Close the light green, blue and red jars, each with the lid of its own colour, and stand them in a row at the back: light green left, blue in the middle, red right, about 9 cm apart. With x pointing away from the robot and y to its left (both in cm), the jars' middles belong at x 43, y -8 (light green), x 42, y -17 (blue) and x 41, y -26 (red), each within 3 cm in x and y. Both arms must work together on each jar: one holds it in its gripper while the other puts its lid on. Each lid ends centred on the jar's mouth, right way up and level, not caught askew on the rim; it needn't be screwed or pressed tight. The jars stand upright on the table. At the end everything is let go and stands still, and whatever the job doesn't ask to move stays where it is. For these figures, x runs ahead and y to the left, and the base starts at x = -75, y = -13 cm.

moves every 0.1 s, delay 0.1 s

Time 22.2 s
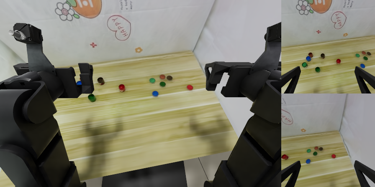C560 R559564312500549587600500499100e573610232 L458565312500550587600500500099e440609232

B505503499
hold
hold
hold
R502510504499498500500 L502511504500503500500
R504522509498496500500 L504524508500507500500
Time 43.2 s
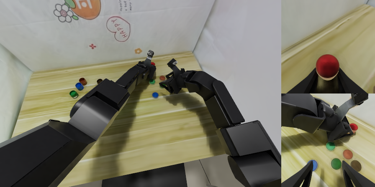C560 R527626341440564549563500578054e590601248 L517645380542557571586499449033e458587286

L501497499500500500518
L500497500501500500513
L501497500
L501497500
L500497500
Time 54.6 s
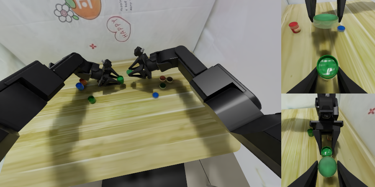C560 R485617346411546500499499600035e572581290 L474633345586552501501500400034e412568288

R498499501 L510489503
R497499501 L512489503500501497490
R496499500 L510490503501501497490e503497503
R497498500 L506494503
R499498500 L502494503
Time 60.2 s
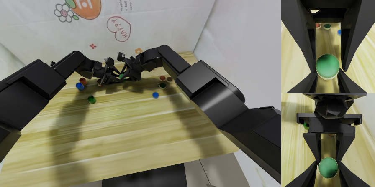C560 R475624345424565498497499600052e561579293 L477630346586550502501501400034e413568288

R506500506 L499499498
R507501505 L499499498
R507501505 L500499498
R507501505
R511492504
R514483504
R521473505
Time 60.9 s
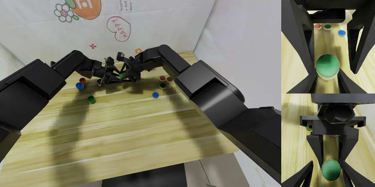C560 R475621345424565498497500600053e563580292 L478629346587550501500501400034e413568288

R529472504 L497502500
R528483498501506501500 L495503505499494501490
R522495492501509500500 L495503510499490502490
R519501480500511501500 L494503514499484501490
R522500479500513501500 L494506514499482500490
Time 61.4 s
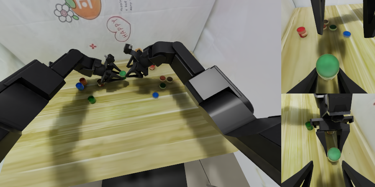C560 R484614342425565506508500600053e570586284 L477629351584552512513501401034e412571286

R528502483502514501500 L495506514499482500490e496518480
R530506487502515501500 L497503516499481500490
R532512490501515500500 L497502516500482501490
R534517490501515500500 L499502514499482500490
R535520492501515499500 L501503513499483500490
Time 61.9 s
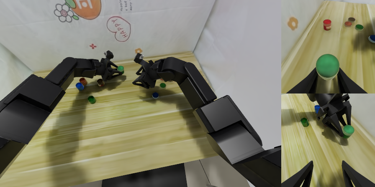C560 R494618337426563523530500595053e576597267 L473631360575555537543501410034e412578278

R535520491500515499500 L502501514499483499490
R535520491500515499500 L500502515499482499490
R536520491500515499500 L500502515499482500490
R537520489499513499500 L501508512498484500490
R538520488500512499500 L502512511499486499490
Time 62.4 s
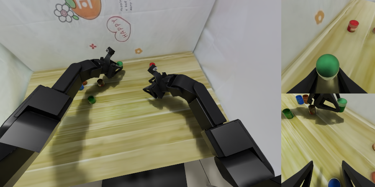C560 R508628333434563541553500585053e581603250 L471632370558557558570501429034e416586273

R531515492500509498500 L501513507499490500490
R527514491499505498500 L499521500498496500490
R524512494 L497527496
R527514493e519494490 L495530496497498502490
R524515493499502497500 L498523496497499502490
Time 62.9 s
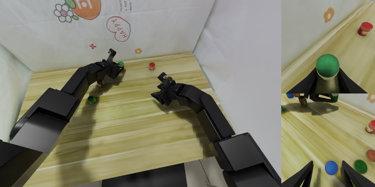C560 R519634330438562548561500579053e586604240 L470640373551556565579500438034e421588273

R513514496 L503516496
R505514499 L502511498
R502514500 L501507500
R501512501 L502505501
R498509502 L503504501
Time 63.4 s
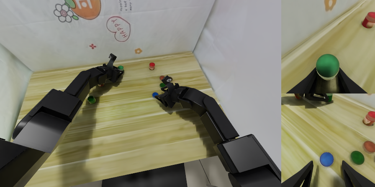C560 R522638330440563549562499578053e588603239 L470644372551557565579499439034e423589273

R497509502 L503505500
R497507504 L502505500
R499504504 L502504500
R500500505 L502502500
R501498504 L502501500
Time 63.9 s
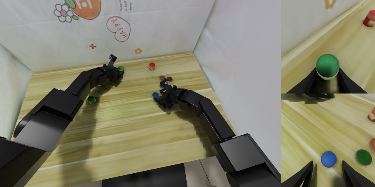C560 R521642329440564548562500578053e587604240 L471646372551557565579499439034e423588274

R501498504 L502501500
R501498504 L502501500
R501498504
R500499503
hold
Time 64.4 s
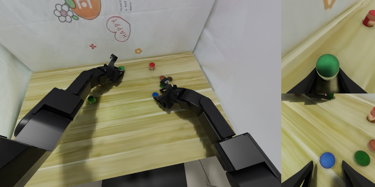C560 R521642330440564548562499578053e587604240 L471646372551557564579500438034e423588275

hold
hold
hold
L500499499500500500504
L500498499
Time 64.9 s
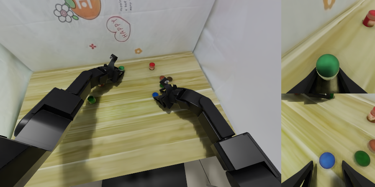C560 R521642330440564548562499578053e587604241 L471646372551557565579500438034e423588275

L500498499500500500517
L500498499500500500517
L500497500500500500513
L500498499
L500497499
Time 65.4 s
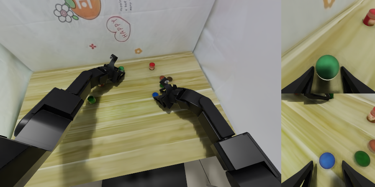C560 R521642330440564548562499578053e587604241 L471646372551558564579500438050e423588275

L500497500
L499497500
L497489497
R500500500 L494479495
R499501501 L489468492
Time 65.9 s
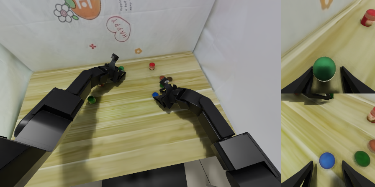C560 R521642330440564548562499578053e587604241 L474643371552559562577499437050e422589273

L480463491
R499500501 L483469494503499499500
R499500500 L478480490503499498500
R499501501 L469491484502498498500
L457497478501497500500
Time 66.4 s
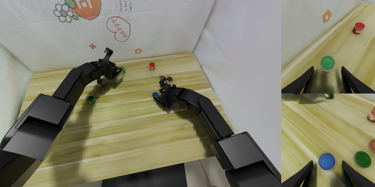C560 R520643331440564548562499578053e587604241 L468632367552556564577500437050e416590266

L469500486500497500500
R499500500 L474496489
R499500500 L472495487502498498500
R499501501 L460497481502497499500
L465502485500497500500
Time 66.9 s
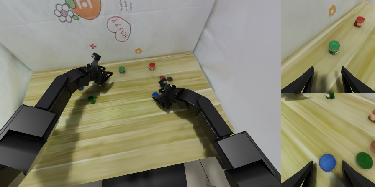C560 R520644331440564548562499578053e586604241 L453632358551555566579500439050e406589255

R499500501 L469499486500497500500
R498500500 L469494486502498498500
L461497480502498499500
R499500500 L465501486500497501500
R499500501 L470499487500497500500
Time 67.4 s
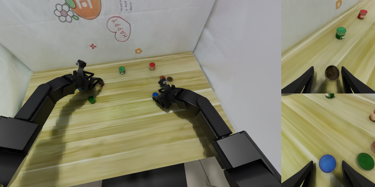C560 R519644331440564548562499578053e586604242 L439633350550554568580500441050e398586246

R499501501 L470495485502498498500
L460498479501497500500
L465500485500497501500
R499500500 L470498487501498500500
R498500501 L468497486502498499500
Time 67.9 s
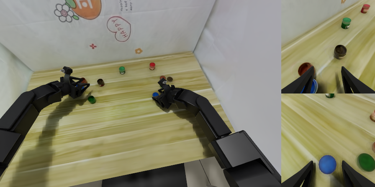C560 R519645332440564548562499578053e586604242 L429632344551550570581500441050e392582239

R499501501 L458503479500497500500
L465503485499496501500
R499500501 L470509491499497500500
L474512493
R499500500 L469518492498497502500
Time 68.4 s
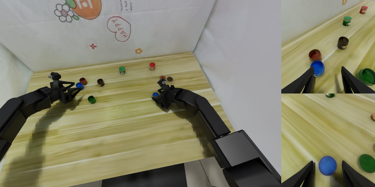C560 R519645332440564548562499578053e585604243 L419634337552548571581499442050e388579235

R499500500 L475512495498497502500
L490509501
R499500500 L498509506
R499500501 L501506511
L504505511
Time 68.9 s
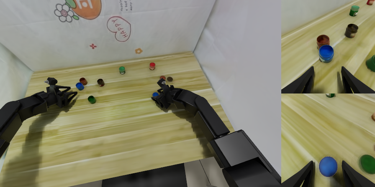C560 R518646332440564548562499578053e585604243 L412640336549550571583500444050e388579236

L504506508
L503505506
L503504507
R500500500 L504504507
L503503507
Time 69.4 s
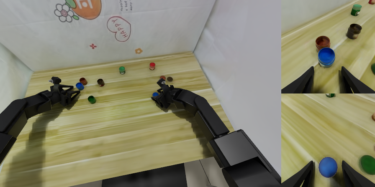C560 R518646332440564548562499578053e585604243 L414643339549550571583500444050e390580239

L501501504
L499500503
L499499503
L499499503
L500498503
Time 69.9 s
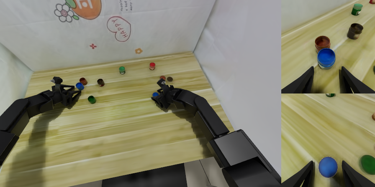C560 R518646332440564548562499578053e585604243 L414644340549550571583499444050e390581241

L500499502
hold
hold
hold
hold
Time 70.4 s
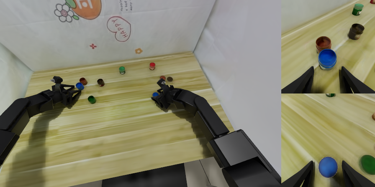C560 R518646332440564548562499578053e585604243 L414644340549550571583500444050e391581241

L502500503
L504502505
L506504509
L506506510
L503504506
L500502501
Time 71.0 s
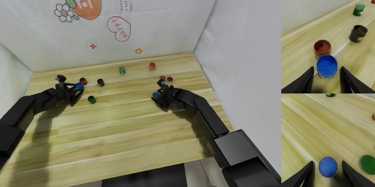C560 R518646332440564548562499578053e585604243 L417646344549550571582500443050e393582245

R500499500500500500471 L498501498500500500472
R500499501500500500471 L498500499500500500472
R500499500500500500483 L498500499500500501485
R500499500500500500491 L498500499500500501490
R499499500500500500491 L499500499500500501490
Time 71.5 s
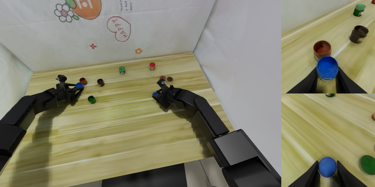C560 R518646332440564548562499578034e585604243 L417646344549549572583500444034e393582245

R499499500500500500491 L499500499499500500490
R500491500 L499489499
R500483500 L499479499
R496471503501497502490 L502464500502502500490
R490461506503493504490 L502455500503503500490
R488463513505490504490 L515465502503510500490
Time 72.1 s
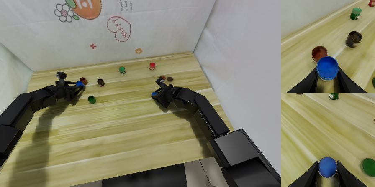C560 R515640331437564543558501582034e585603245 L419638344551552569581499442034e391581244

R486467517505488504490 L530480503503516499490
R494483511502493502490 L520492505501510500490
R495491508501493502490 L522494507501510500490
R490490505500489503490 L531499502500514500490
R495493507500493501490 L525498504500510499490
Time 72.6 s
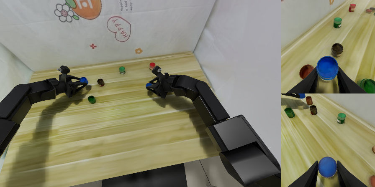C560 R508630335426558536543500590034e584600255 L430633344564551558567500425034e391578248

R495485514502494502490 L527496506501511498490
R489487508501489503490 L529499502500515500490
R493492508500492502490 L523498505500509499490
R493487512500493503490 L527495506501510498490
R486487507499489504490 L531499502500515499490
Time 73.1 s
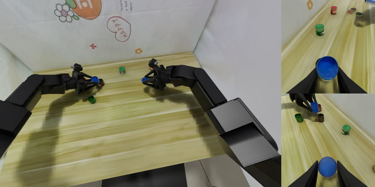C560 R503623340419553524527498596034e584594268 L444633344576550541547500412034e395577260

R489491507499493502490 L524497506500510500490
R488485511500493503490 L528494508501510499490
R485486506500489505490 L531497502500514499490
R490491508499493503490 L523499504499510500490
R487489511500493502490 L530494507501511498490
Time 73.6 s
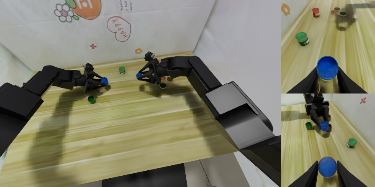C560 R496616344413548510511498599034e580588279 L458633345583550523527500404034e401574272

R484492507499490503490 L529498502500514499490
R487495507499493501490 L523499503499510500490
R489496507 L524495505500508500490
R493505501499499500490 L519496502500508500490
R491508498 L519497502500508500490
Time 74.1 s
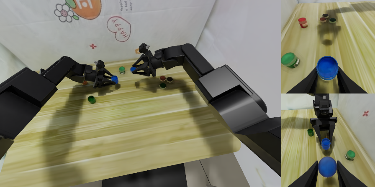C560 R490614346411545501500499600034e575581288 L468633345586550507508500400034e408570283

R491503500 L521494503500507499490
R495499502500499500490 L513496503500504500490
R496500501e499493506 L508496502
R496502501 L506495501
R497503499 L510491501
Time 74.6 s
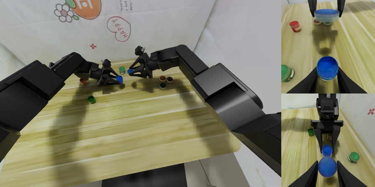C560 R486616346411546499499499600034e573580290 L473633345586552501501500400034e413568288

R498503501 L513489502501500497490
R495502500 L514488502501500496490
R494501500 L514489501500500496490
R496500500 L511491501500500497490
L508493501
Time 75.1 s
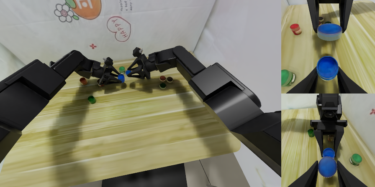C560 R484617345411545499499500600034e572580291 L476631346585552501501500400034e413568288

L506494501501500497490
L506493501501500497490
L505495500
L505495500
L504496501
